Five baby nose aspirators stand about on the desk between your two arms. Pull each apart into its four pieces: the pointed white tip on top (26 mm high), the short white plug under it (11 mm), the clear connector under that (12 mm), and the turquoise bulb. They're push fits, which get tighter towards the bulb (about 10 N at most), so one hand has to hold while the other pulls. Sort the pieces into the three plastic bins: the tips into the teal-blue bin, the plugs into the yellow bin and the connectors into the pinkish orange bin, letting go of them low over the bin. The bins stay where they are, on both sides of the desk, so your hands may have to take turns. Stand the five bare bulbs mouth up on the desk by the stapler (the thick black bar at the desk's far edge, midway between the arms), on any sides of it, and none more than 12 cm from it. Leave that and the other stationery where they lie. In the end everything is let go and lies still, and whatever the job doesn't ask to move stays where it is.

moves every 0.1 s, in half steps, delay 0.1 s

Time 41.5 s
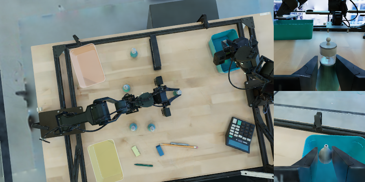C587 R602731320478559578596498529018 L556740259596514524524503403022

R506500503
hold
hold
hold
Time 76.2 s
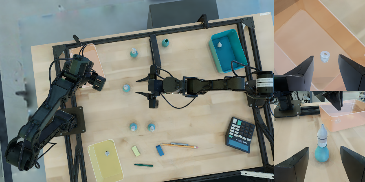C587 R500733265407537505505498600043 L454740287515593534590502455033

R476502498
R478504499
R476502500
R476500500
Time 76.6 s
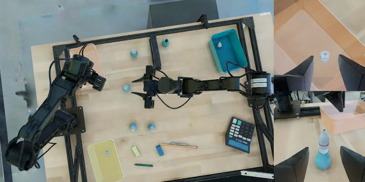C587 R496733264407538505505498600043 L454740287515593534590502455033

R476502498
R476500498500502502494
R476498500500500502494
R479498503500500500495
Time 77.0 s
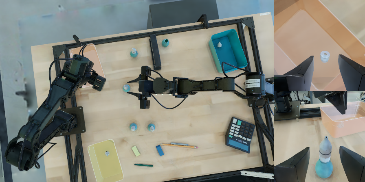C587 R491734264407537506505498600038 L454740287515593534590502455033

R480500501
R486500502500500500471
R492502501500500500472
R498500500500500500484 L508492503505502497500
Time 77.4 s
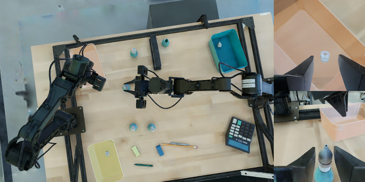C587 R488734264407537506505498600018 L454740287515593534590502455033

R500500500500500500490 L517482507511504494500
R500498500500500500490 L519482507513504494500
R500500502500502500490 L519482507513506494500
L521482507513506494500
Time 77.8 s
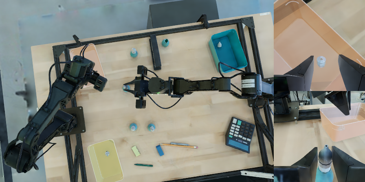C587 R487734264407537506505498600018 L457736288520589541588502453033

L523478507513506492500
L523478507513506492500
L517484507511504494500
R500498500 L519484507511504494505
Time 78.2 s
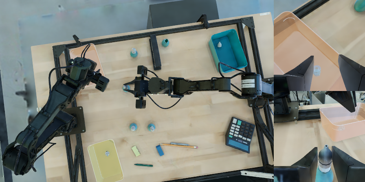C587 R487734264407537506505498600018 L462732290526584548586502449034

R500492500 L519482507511506494505
R500492500 L521480507513506492500
R500492500 L523480507513506492500
R500490498 L519484505511504494500
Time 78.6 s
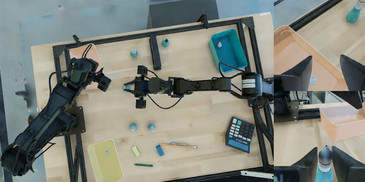C587 R488733264408538506505498600018 L466728291531578554585502447037

R500488500 L518484505509504493500
R498490500 L515484506509504493500
R498490500 L515484506509504493500
R500490500 L516486504509504495500
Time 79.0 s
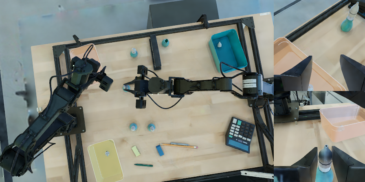C587 R488732264408538506505498600018 L469725293536573558583503445037

R500490500 L514488504507504495500
R500492500 L512488504507504495500
R500494500 L512488504507504495500
R498492500 L510492501507502497500
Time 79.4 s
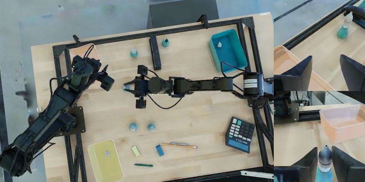C587 R488731264408538506505498600018 L471723293540569560582503443037

R498492498 L508494501505502497500
R500490502 L508492503
R498490500 L508492503505502497500
R500494500 L508494501
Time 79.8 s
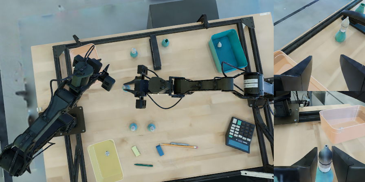C587 R488730264408538506505498600018 L473721294542567562581503442037

R500494500 L508494501505502497500
R500496500 L506494503
R500494500 L506496501502502498500
R500494500 L506494501502502498500
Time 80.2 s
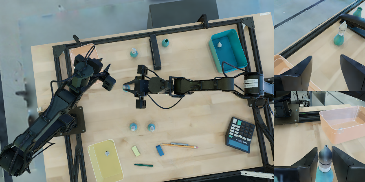C587 R488730264408538506505498600018 L474720294543565563581503441037

R500492500 L506494503504502499500
R500494500 L506492503
R500496500 L506494503503502496500
R500496500 L506494501
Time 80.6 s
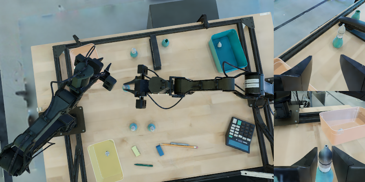C587 R488729265408538506505498600018 L475719295545563564580503441037

L508496501503502496505
R498492500 L506496501
L504496501
hold
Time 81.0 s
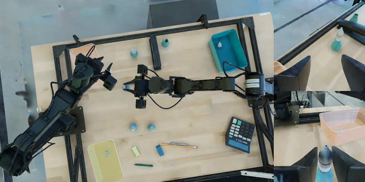C587 R488728265407537506506498600018 L476718295546561564580503440042

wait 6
R504500501
R516500498
R533504497
R551506497
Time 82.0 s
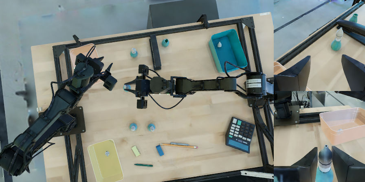C587 R491728264407537506505498600018 L476718295546561564580503440042

R565506495
R578510493
R588508493500498500490
R596512494
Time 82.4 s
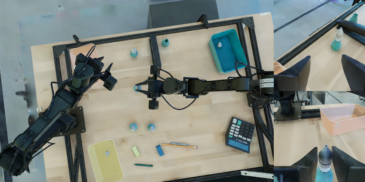C587 R506728263407537506505498600018 L476718295546561564580503440042

R600514494
R600514494
R596514494
R588512495
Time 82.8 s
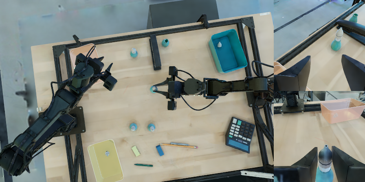C587 R526730262407537505505498600018 L476718295546561564580503440042

R575514497
R557510494
R535506499500498498490
R514502498
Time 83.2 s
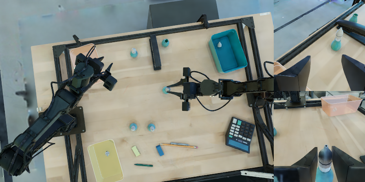C587 R537731262407537505505498600018 L476718295546561564580503440042

hold
hold
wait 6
L504500501502502500500
L518502503502506500500
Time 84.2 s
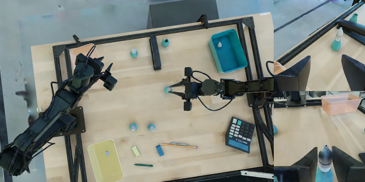C587 R538731262407537505504498600019 L476718295547561564580503440042

L540506502505510497500
L561508501505514497500
L577512497505518495500
L590516493507522495500
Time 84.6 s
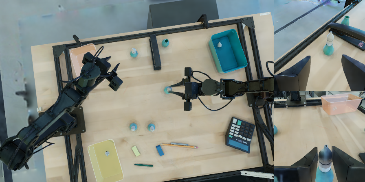C587 R538731262407537505504498600019 L487720294554558561573503432042

L602524483507526493500
L609526472507528491500
L611530460507530491500
L609536447507530491500
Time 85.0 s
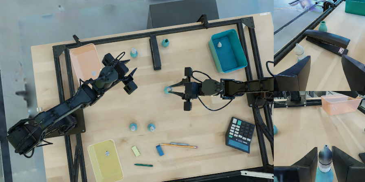C587 R538731262407537505504498600019 L508725288568552552559503420042

L604540439505530491500
L595540431505528491500
L583538427505526491500
L570540425503524492500
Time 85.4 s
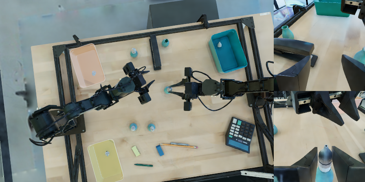C587 R538731262407537505504498600019 L527734274580546539542503409042

L557536432503522492500
L543530440501518492500
L529522454501514494500
L516512472501508496500
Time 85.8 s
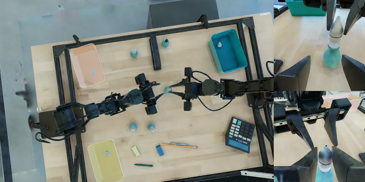C587 R538731262407537505504498600019 L536740261586541529530503405042

L506508489
hold
hold
hold
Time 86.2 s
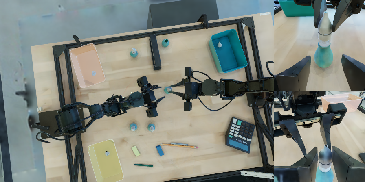C587 R538731262407537505504498600019 L537741260587541528529503404042

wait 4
L517500507
L548498519
L557496525
L532498515
L508502503
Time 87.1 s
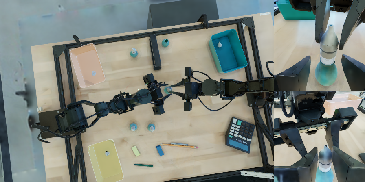C587 R538731262407537505504498600019 L545741263587541528529503404042

hold
hold
hold
L498502502500500500466
L500500500500500500466
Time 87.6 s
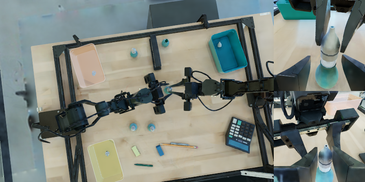C587 R538731262407537505504498600019 L545741263587541528529503404026

L500500502502500500478
L502498500500500500487
L500500502500500500487
L500498500500500500487
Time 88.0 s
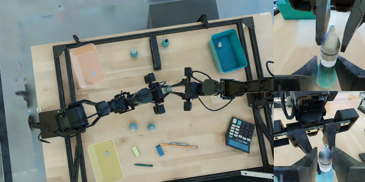C587 R538731262407537505504498600019 L545741263587541528529503404022

hold
hold
R500494502
R500490500
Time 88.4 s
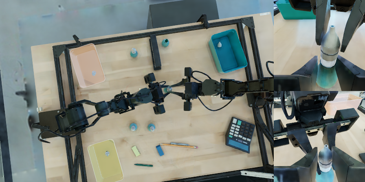C587 R538731262407538505504498600019 L545741263587541528529503404022

R498486500
R498488500
R500490500
R500492500
